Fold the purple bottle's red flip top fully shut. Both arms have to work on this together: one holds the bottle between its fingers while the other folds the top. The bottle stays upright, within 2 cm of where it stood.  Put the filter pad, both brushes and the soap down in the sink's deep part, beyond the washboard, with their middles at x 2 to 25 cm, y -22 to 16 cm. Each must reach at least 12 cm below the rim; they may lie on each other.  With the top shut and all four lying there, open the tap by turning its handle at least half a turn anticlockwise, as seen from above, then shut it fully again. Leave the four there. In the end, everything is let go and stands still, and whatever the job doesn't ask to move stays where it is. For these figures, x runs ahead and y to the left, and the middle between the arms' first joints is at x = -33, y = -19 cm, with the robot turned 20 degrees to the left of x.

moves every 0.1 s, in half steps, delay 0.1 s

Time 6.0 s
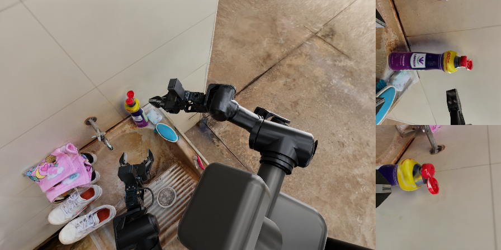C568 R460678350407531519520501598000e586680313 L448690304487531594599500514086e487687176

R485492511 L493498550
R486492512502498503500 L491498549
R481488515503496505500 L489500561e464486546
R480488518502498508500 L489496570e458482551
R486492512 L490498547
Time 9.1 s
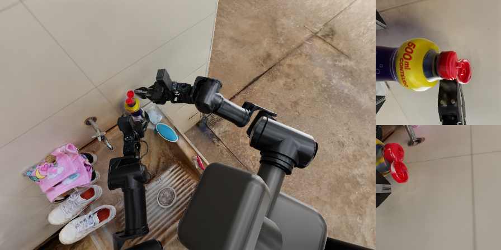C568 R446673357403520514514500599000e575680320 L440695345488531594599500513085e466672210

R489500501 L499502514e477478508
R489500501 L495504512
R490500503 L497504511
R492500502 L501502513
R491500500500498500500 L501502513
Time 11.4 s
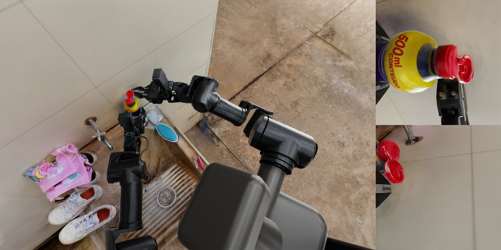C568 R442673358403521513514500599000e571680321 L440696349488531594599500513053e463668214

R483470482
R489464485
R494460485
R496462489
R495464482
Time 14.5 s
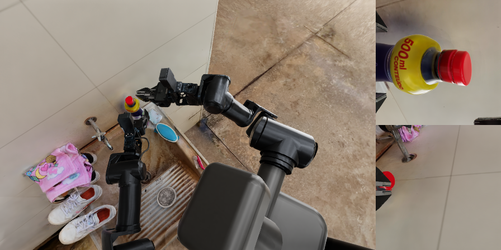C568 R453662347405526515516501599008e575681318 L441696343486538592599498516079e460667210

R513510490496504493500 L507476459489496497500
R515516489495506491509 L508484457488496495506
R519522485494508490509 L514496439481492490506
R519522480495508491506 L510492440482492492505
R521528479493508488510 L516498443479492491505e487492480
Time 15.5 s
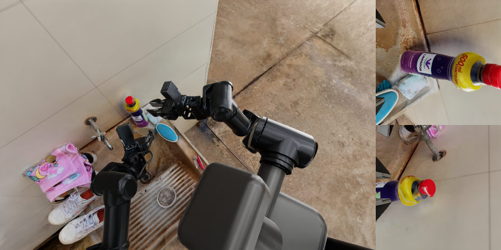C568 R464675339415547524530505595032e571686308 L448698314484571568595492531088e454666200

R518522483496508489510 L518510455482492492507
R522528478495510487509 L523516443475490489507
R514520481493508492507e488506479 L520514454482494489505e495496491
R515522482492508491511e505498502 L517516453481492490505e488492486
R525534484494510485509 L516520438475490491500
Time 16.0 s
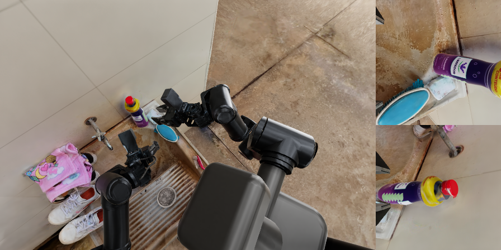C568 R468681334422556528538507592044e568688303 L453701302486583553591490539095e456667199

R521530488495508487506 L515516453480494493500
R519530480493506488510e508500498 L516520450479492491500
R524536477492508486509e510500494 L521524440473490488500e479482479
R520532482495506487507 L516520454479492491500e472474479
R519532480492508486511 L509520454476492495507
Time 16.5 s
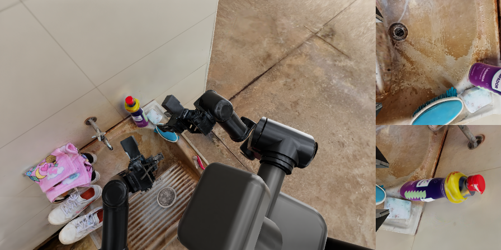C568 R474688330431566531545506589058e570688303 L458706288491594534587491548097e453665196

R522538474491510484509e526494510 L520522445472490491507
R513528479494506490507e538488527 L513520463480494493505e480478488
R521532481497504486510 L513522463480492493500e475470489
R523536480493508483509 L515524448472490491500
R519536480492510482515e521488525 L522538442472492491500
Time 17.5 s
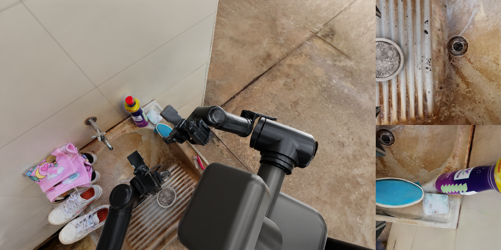C568 R481700323451581532559504581083e578683314 L467720266503600498579499561103e447658190

R506544494498506488500 L522556462477492492500e488482511
R504528495498504492500 L507534475486496499500
R498522501497502495500 L508526482489498497500
R494520506499502494500 L509526483488496495500
R492520507499504494500e490488526 L512528484488496495500e489480518
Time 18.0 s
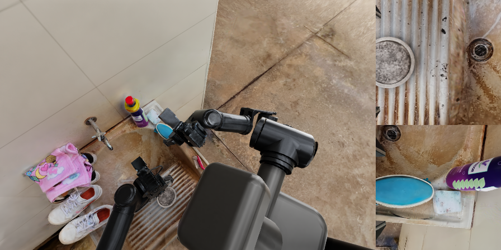C568 R481708323459586531563501578083e579680318 L471731259510598483576503565103e446657192

R494516506497502495500 L511524487491496496500e485472518
R496512505498502497500 L496516489494500501500
R496510505500502496500 L500512491496500500500
R497510502e497484527 L504510495495498498500e490478515
R497508504 L506510494e487472521
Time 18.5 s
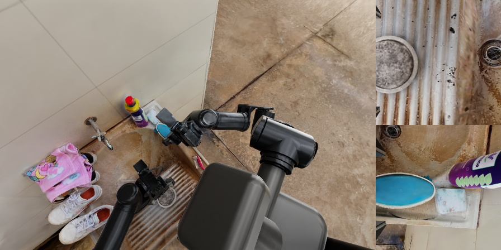C568 R480711324463587531564500576083e577678323 L474735256514597478574504567103e444654195

R497508504499500498500 L496508493497500502500
R497508504498502497500 L499508494496500500500
R497506502e497482527 L503508498
Re500482525 L502504499e493482513
Le492482511
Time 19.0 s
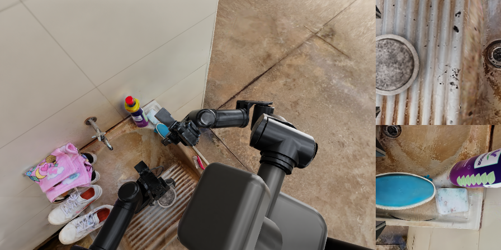C568 R480713325464588531565500576083e576676326 L474737255515596476574505567103e443651197

L496498500
hold
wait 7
R495520507 L505516497
R489536513500496500500 L509530492
R490538515 L510534490
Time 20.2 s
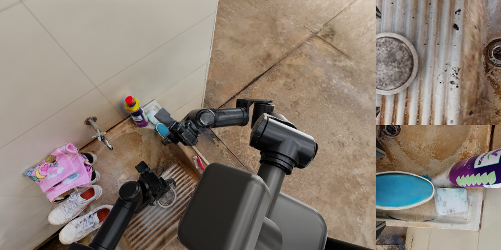C568 R478716325463588530564500577083e576675328 L475740255513596476574506567103e443650199

R491530512 L509530491
R493520508502498499500e496490514 L506520494e500496512
R494516506e495490516 L504516495e500494512
R494514510 L497514495
R495514507 L500514496
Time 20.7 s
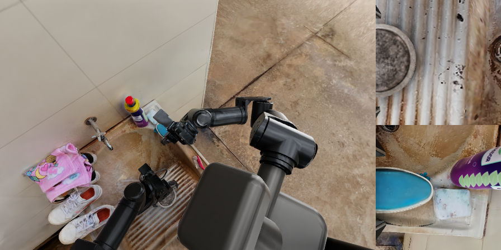C568 R476722328464588530563500578083e575674330 L476745254514596476574506567103e444651200

R496512505 L502514495
R495510503 L502512495
R495510503 L502512495
R495512503 L502512495
R497508502 L501510497
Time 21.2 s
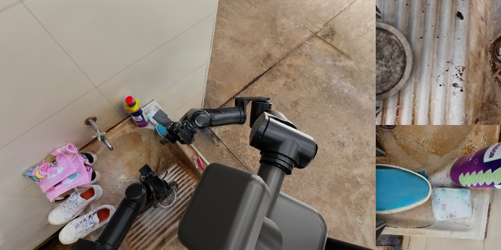C568 R475724329464588530563499578083e575674330 L476747253514596476574506567103e444652200

R498504501500500500460e499494507 L501506497499500498483
R498500501500500500460e500494509 L501502497499500498483
R501500502500500500460 L501502497497500499486
R501500502500500500460 L501502497498500501495
R500500500500500500460 L501502497
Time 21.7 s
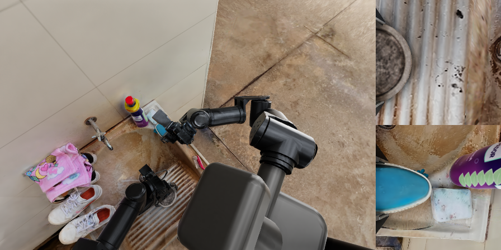C568 R475725329463588530563500578062e574674330 L476748253514596476574506567089e445652200

R502502499500500500460 L502502495
L502502495
hold
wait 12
L479468512508506507500
L457434529515510515500
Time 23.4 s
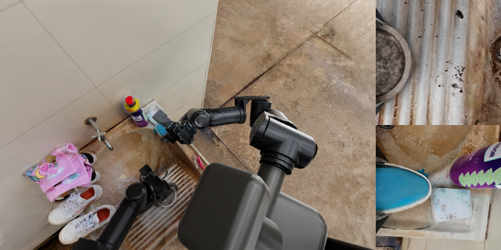C568 R475725329463588530563500578062e574674330 L476747253513596476575506566089e444651200

L433446544518510515500
L426480544517508514500
L426500535514506513500
L454496524509504509500
L453498526508504507500
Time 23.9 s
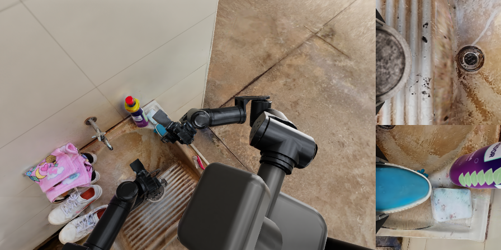C568 R475725329463588530563500578062e574674330 L461741260500599488579507561088e441645200

L440502532510506510500
L424502536512506514500
L455498525508504507500e503502505
L454500524507504508500e503506505
L444506531511506508500
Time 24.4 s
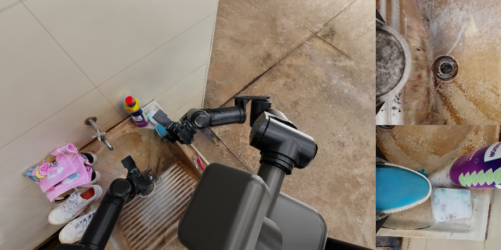C568 R475725329463588530563500578062e574674330 L448743266493600495581509558088e441644202

L430506535513506511500
L454500524508504509500
L457508522509506509500
L449522528513508511500
L436528529513508515500
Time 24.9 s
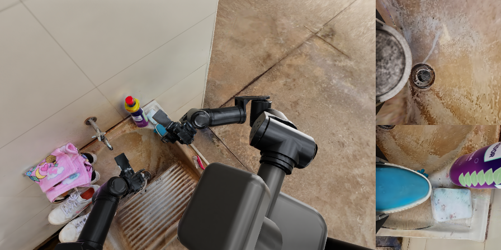C568 R475725329463588530563500578062e574674330 L434747272484599506584510554088e442645204

L463516521509504509500
L477530513508504507500e512526500
L473552517513508511500e519538501
L478566517513506511500
L487568514512506509500
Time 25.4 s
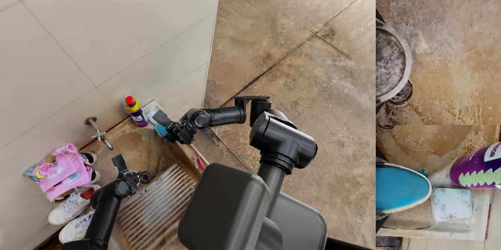C568 R475725329463588530563500578062e574674330 L425758276475595517586513550088e445651205

L491570509510506510500
L496570505509506509500
L500548504506504506500
L497536504e528532509
L496532509e529530516
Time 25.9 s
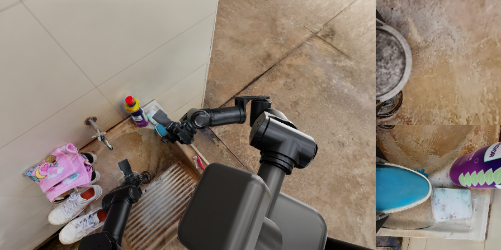C568 R475725329463588530563500578062e574674330 L423772277469592524587517546088e452659208

L501534506
L499526507
L495518507
L495514507
L495512507
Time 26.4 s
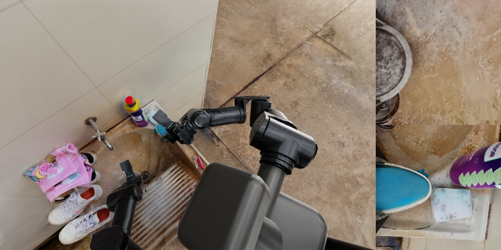C568 R475725329463588530563500578062e574674330 L423779277470593524587516547088e458664212

L497512506
L497512506
L497512506
L497504506
L498500505503500501519
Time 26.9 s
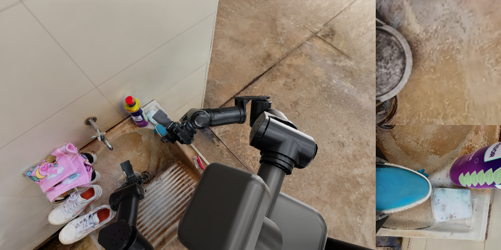C568 R475725329463588530563500578062e574674330 L423782277470593524587516547088e462666216

L497496506503500501519
L497496504500500500515
L497496504500500500505
L497496504
L497496504
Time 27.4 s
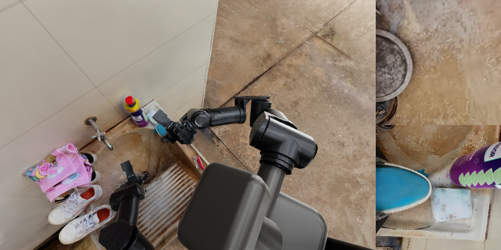C568 R475725329463588530563500578062e574674330 L423782277470592524587516547107e462666216

L497496504
hold
hold
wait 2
R502476492500492500490 L505456497503500501500
R505452481499486503490 L510412494504502500500
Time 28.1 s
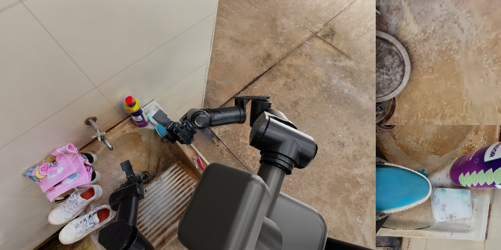C568 R476724328464589528561500579062e574673331 L424780278470592524587516547107e459664213

R492448477501482506490 L502400495506502499500
R482462476502480508490 L502410499507502501500
R477470472500480509490 L508424498
R467480466500478509490 L509426492504502500500e475480443
R460490461502476508490 L513426490507502501500e479484438
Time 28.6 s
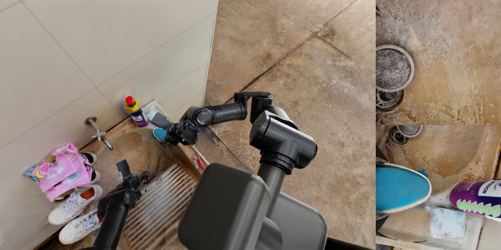C568 R473717320455587521546502589062e573671333 L425758276470591528588515546107e446655196

R455494456501474506490 L515430487509500500500
R454494455499474507490 L522434483507502501500
R450492457500474509490 L521430481510502501500
R453494457500474509490 L525432479509504500500
R454496459500476509490 L523434476509502500500
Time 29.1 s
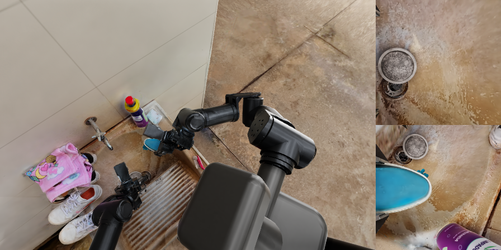C568 R464718308448585509524504597062e565673333 L431741271471589535588511546107e442650181

R457500460500476509490 L520434475510502501500e500488436
R457502460500474509490 L521436472510502501500e504490434
R459506463499474507490 L523442464512502500500
R461510467499474507490 L523446455512502500500
R462512469500476509490 L519450453509502500500
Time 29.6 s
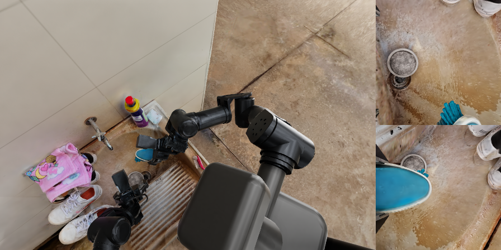C568 R455722298443582495500506600062e557673333 L436726263471585543589508545107e442645165

R460526470499478507490 L516454447509502500500
R459538468499480507490 L513458442510502501500
R458544471501484506490 L510462437510500501500
R465550474500486504490 L512468436509500500500
R467556482500486504490 L509474435507500501500
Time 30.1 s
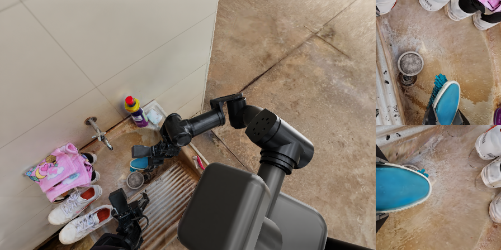C568 R447733291441579485483506598062e551673332 L440716249472582551590504543107e448637146

R469560485500488504490 L508476433507500501500
R476538490501492502490 L507486455
R479538491499492503490 L506488453504500500500
R472548495501490506490e483512478 L509480447507502501500
R475564493500488504490e479514471 L509480431506500499500
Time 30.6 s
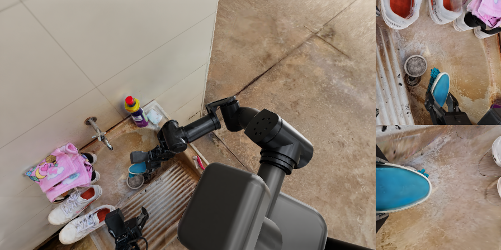C568 R442748289441578480474505596062e546675328 L441710236472578556591503542107e457629131

R482542489499494503490 L509486454
R484542493501494502490 L508488452504500500500
R476550490500492504490 L508480445507502501500
R479562491499492503490 L508482433506498499500
R480540493499494503490 L507486455
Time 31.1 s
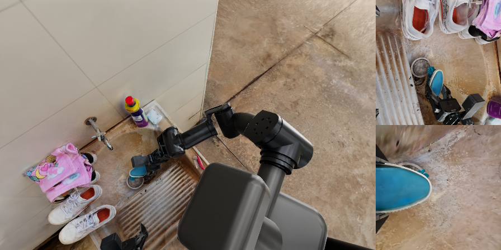C568 R439763287441577475467505594062e542677322 L443705223473575561591500541107e469620120

R484530495 L505496476
R484526495 L503500494
R489528492
R489522492
R490516494
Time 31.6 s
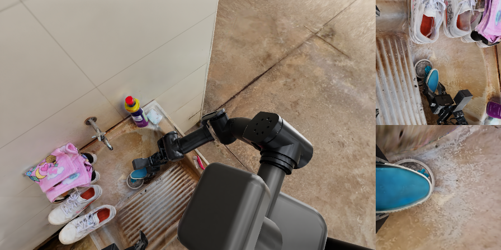C568 R438772286441577475466505594062e537679316 L443704220473575560591500541107e474616117

R490512494
R491508496
R490504494
R489504497
R488504495
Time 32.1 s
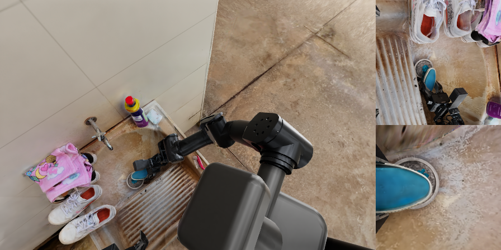C568 R438776285441577474466505594062e536680313 L443704220473575561591500542107e474616117

R489504497
R489498497
R490494499501500502519
R492494498501500502519
R490492499499500503517
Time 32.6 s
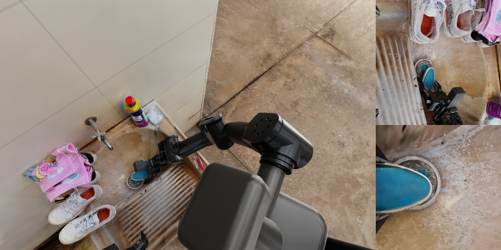C568 R438777285441577475466505594074e534680312 L443704220473575561591500542107e474616117

R490492499499498503506
R490494499
R491494500
R495494498
hold
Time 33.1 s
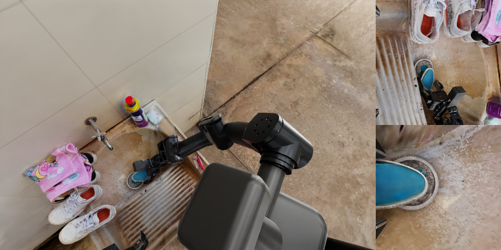C568 R437776284441576474465505594079e535680313 L443704220473575561591500542107e474616117

hold
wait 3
R510458513501508497500
R519416526501516497500
R524390530500518496500
R535394529500518491500
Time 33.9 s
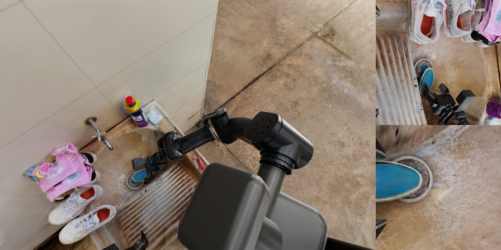C568 R440763289442579481475505597079e541678319 L443704220473575561591500542107e474616117

R534392524500518491496
R535394526500520488500
R537394525499520487494
R534392527499520487500e518512487
R533396534501522486494e508518473
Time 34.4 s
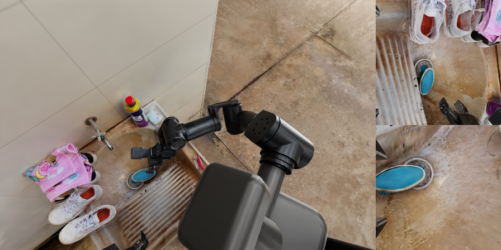C568 R450737296450586492493505600074e548677326 L443704220473575561591500542107e474616117

R534398532499524487500
R532410549499526487494
R530420561498530488500
R523446570500532496500e518482536
R517468571504532503500e539474554
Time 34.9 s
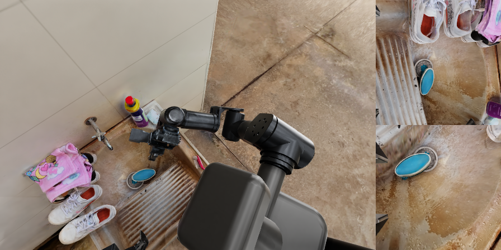C568 R458717307459591501515506599068e548679321 L443704220473575561591500542107e474616117

R517482555508522502500
R515494551505520502500
R514498561505524504500e537484530
R513498564505524504500e536480532
R516502565505522502500
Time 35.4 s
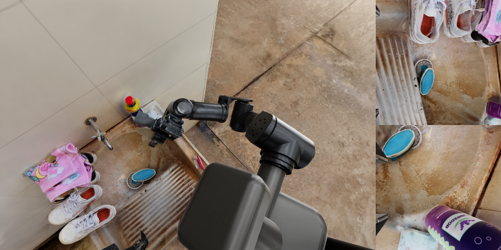C568 R461713324458589516539502592068e556675330 L443704220473575561591500542107e474616117

R512506567504524503500
R511508565504524503500
R510506538503514501500
R508506530503512501500e515490515
R505504534501512502500e515488515
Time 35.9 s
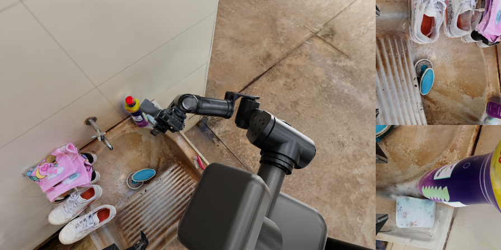C568 R463714336459588525553501585068e561674332 L443704220473575561591500542107e474616117

R508504535503510501500
R506504527503510501500
R505504520501508502500
R504504516500506500500
R504502516500506500500
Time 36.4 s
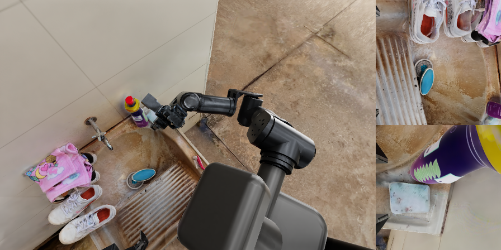C568 R464714343460587529559500581068e563672334 L443704220473575561591500542107e474616117

R503502514e506490510
R502502512502504499500e507488512
R504502511502504499500
R502502508500504500500
R503502505
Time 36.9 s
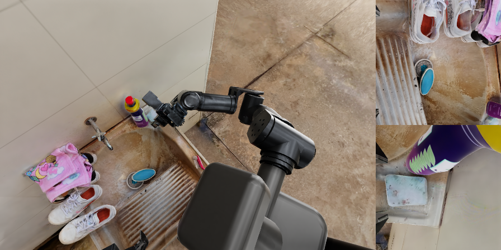C568 R464714346461587531562500578068e564671335 L443704220473575561591500542107e474616117

hold
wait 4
R491522508
R482540513
R481542511
R483532507500502500500
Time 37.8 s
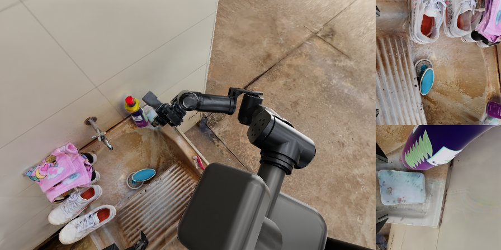C568 R462721348462587532563499578068e563671335 L443704220473575561591500542107e474616117

R487522505
R489518501
R490516503
R490514503
R492512502
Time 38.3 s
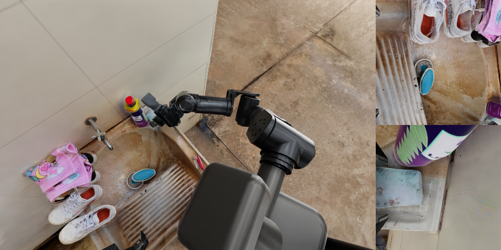C568 R460725350462587532564499577068e561672334 L443704220473575561591500542107e474616117

R492510502
R494510501
R493510499
R493508499
R495504498500498500460
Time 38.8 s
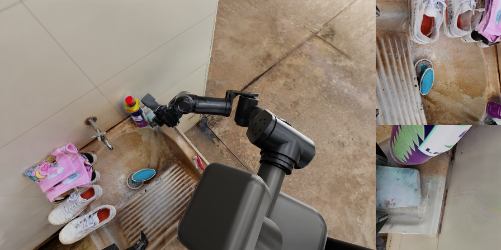C568 R459728351462587532564499577068e560672334 L443704220473575561591500542107e474616117

R495500498500500500460
R497500499500500500460
R499500498500500500460
R499500498501498502460
hold
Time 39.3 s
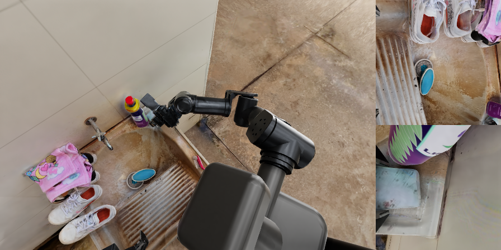C568 R459728351462587532563499577058e559672334 L443704220473575561591500542107e474616117

hold
hold
hold
R515484487
R531468478
R543466467501494497490
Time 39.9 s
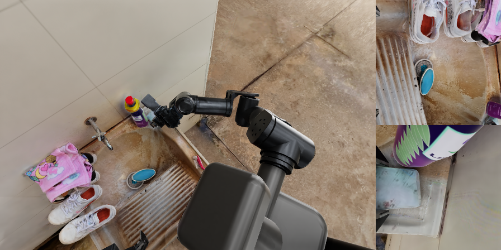C568 R462725348461586532563499578058e562672334 L443704220473575561591500542107e474616117

R552472462503488496490
R553474459504486495490
R532482450506478490490
R506490437509468488490
R480494431509466488490
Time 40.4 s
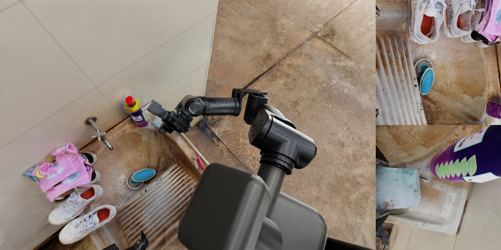C568 R471720338463588530552492585058e568671335 L443704220473575561591500542107e474616117

R467496429509466488490
R470496455506478494490
R472504458506478494490
R474516450508472489490
R472530442509466488490
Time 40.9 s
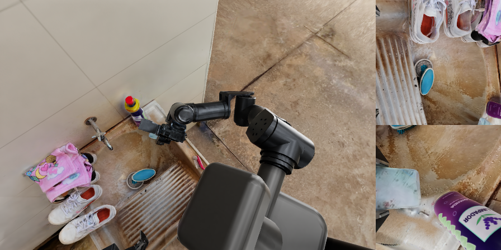C568 R466722323465590527525481595058e555672334 L443704220473575561591500542107e474616117

R474536453509464488490
R482548460509464488490e448484506
R484552468511466487490e450480510
R489560476513466486490
R489564476511466487490
